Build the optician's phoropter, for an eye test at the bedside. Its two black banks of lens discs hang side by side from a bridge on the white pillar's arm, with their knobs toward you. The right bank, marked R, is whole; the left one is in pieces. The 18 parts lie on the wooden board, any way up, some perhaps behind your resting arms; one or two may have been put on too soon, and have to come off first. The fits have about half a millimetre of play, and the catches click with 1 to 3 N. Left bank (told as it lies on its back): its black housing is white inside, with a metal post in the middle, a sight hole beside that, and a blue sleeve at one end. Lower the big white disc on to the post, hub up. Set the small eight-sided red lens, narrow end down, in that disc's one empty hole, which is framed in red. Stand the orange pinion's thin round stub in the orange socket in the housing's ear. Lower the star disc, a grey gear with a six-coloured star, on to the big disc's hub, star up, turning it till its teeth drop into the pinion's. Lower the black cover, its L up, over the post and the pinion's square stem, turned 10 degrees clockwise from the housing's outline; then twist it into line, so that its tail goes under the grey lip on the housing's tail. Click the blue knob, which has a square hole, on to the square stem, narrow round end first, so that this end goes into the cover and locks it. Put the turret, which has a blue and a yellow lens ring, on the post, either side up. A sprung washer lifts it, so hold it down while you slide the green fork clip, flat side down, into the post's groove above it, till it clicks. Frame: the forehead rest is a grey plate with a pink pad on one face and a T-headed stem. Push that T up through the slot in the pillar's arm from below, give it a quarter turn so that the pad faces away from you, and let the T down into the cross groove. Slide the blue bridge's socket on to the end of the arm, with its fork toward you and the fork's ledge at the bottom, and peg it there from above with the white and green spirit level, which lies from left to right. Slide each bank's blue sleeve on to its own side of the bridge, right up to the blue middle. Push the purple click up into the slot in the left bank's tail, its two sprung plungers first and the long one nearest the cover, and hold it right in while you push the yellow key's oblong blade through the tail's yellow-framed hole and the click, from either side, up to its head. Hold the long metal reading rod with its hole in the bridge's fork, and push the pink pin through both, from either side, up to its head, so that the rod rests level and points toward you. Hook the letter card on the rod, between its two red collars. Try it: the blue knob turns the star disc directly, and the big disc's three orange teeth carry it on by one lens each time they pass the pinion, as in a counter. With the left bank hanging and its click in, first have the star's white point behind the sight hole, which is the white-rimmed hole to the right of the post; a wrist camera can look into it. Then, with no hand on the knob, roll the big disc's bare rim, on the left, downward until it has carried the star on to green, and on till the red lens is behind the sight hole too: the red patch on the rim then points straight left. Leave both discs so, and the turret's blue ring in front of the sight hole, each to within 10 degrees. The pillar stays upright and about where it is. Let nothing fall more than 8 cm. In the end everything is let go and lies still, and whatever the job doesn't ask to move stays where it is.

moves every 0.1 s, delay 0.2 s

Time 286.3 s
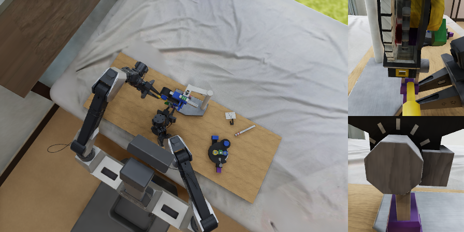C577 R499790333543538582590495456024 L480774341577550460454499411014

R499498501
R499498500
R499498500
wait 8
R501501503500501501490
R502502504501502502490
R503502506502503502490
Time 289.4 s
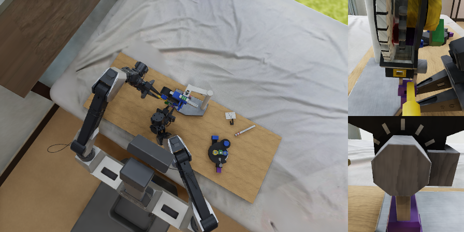C577 R498790334545539581588496453024 L480774341577550460454499411014

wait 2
R502498502
R505496503500500500490
R506494503
R505493503501499499490
R503492503
R503493503
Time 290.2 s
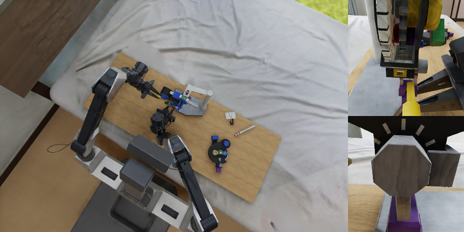C577 R498790334544539581589495454024 L480774341577550460454499411014

R503493503
R503493503
R503493503
R503493503
R503493503
R502494503
R502494503
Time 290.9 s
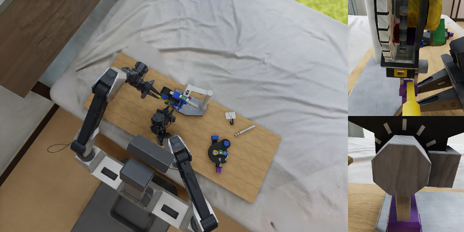C577 R498790334543539581589494455024 L480774341577550460454499411014

R501494503
R500494502
R499493501
R498492501501501501490
R500500500500500500490
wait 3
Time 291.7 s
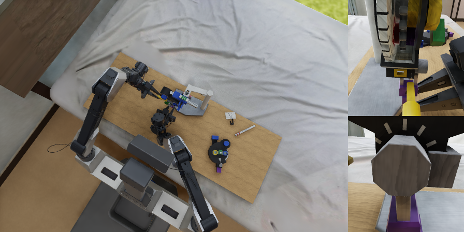C577 R498790334543539581589494455024 L480774341577550460454499411014

R499504498499500500490
R499508496
R498511495497499499490
R498515493496499499490
R498519491495498498490
R497522489494498498490
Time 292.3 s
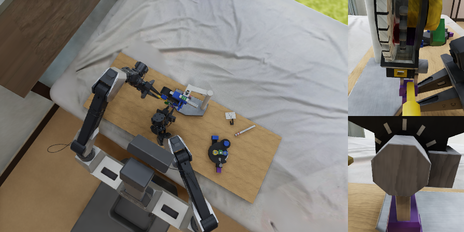C577 R498790334543539581589494456024 L480774341577550460454499411014

R497523489494498498490
R497525488493498497490
R497528487492498497490
R496530485491498497490
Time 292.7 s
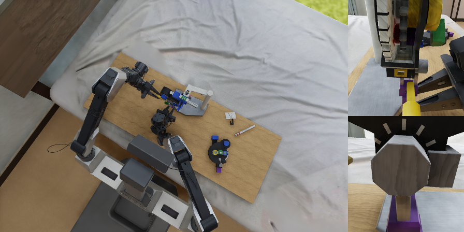C577 R498790334543539582590495456024 L480774341577550460454499411014

R496532484491497496490
R496534483490497496490
R496534484490497496490
R496533484490497496490
R496533484490497496490
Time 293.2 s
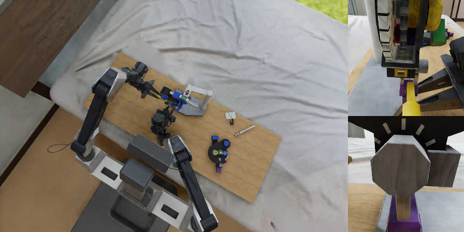C577 R498791334543539582589495456024 L480774341577550460454499411014

R496533484490497496490
R496533484490497496490
R496533484490497496490
R497525487493498497490
R497516491496499499490
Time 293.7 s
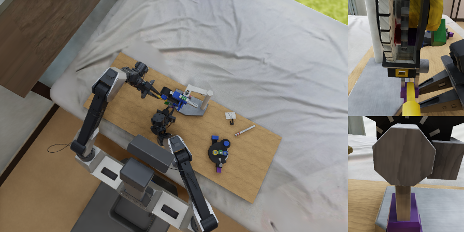C577 R498793333542541581590493456024 L480774341577550460454499411014

R498508495
R499504498
R500503499
R500502499
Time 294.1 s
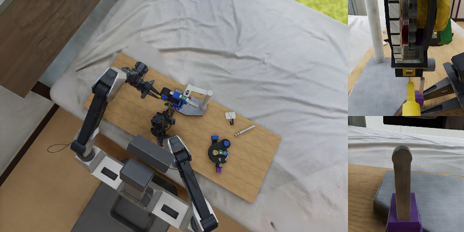C577 R498797331542543580590490458024 L480774341577550460454499411014

hold
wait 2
R501499502
R502499504501501501490
R503499505503501503490
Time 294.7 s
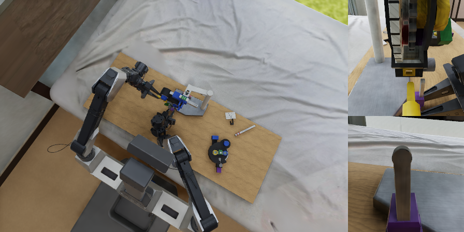C577 R498798330542544579590489458024 L480774341577550460454499411014

R503499506503501503490
R504500506503502503490
R503500507503502503490
R502500506503501503490
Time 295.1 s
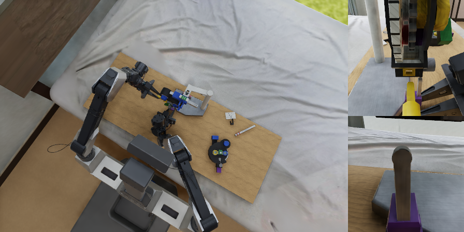C577 R498798331542543580590492456024 L480774341577550460454499411014

R502501504502501502490
R503501503
R503500502
R503499502
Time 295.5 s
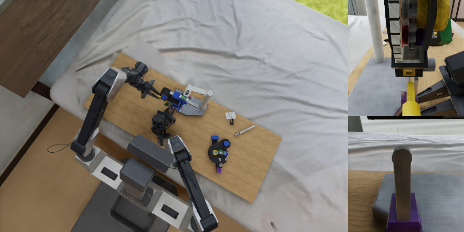C577 R498798333542542580589497455024 L480774341577550460454499411014

R503499502
R503499502
R503499501
R503500501
R503500501
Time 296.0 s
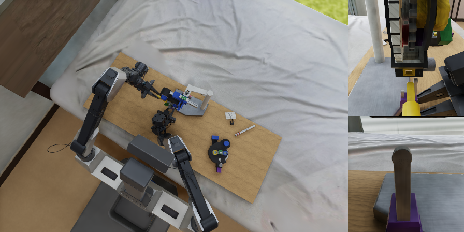C577 R498798333542542580589498455024 L480774341577550460454499411014

R503500501
R502499501
R503500501
R502500500
R502500500
R502500500
R502500500
R502500500
R502501500
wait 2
R501497500
R501494501
R500493501
R499491500
R499488500
R498487500
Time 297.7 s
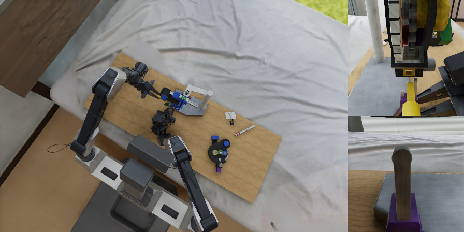C577 R498798334541542581589498455024 L480774341577550460454499411014

R500500500500500500490
R500500500
R499499499
hold
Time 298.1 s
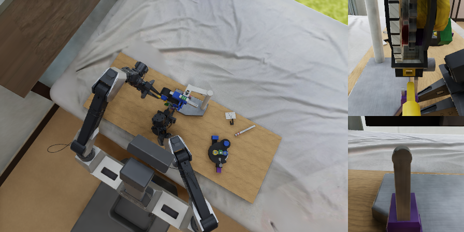C577 R499797333542543580589497455024 L480774341577550460454499411014

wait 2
R496500500
R494502499499499500490
R492504498
R490504498499497500490
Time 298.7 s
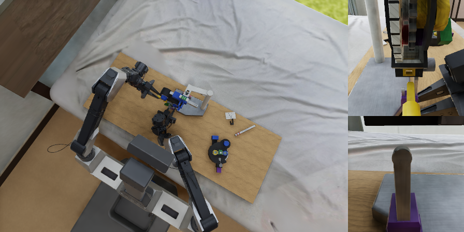C577 R499797333542543580589497455024 L480774341577550460454499411014

R488503498500497500490
R489502498500497501490
R489502498500497500490
R490501498
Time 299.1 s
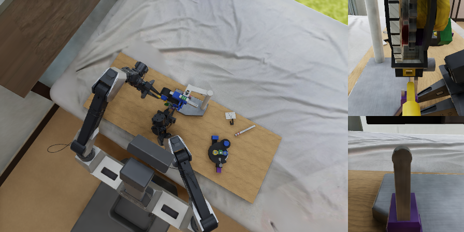C577 R499797333542543580589497455024 L480774341577550460454499411014

R490501498
R489501498499497501490
R490501498499497501490
R491501498
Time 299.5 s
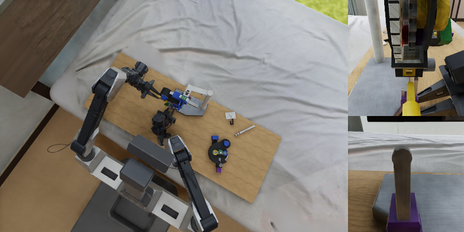C577 R499797333542542580589497455024 L480774341577550460454499411014

R494500499
R495500499
R496500499
R498500499
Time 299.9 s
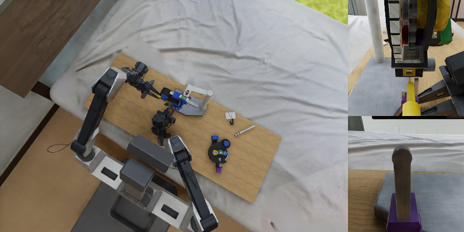C577 R498798333541543580590497456024 L480774341577550460454499411014

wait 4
R503501501500501500490
R506501501501502499490
R508501501
R508501501500502499490
R509501500500503500490
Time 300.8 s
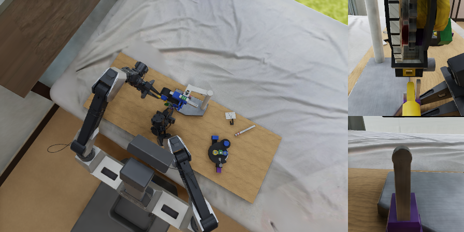C577 R497798333541543581590497456024 L480774341577550460454499411014

R509501501
R508500501
R506500501
R506501501
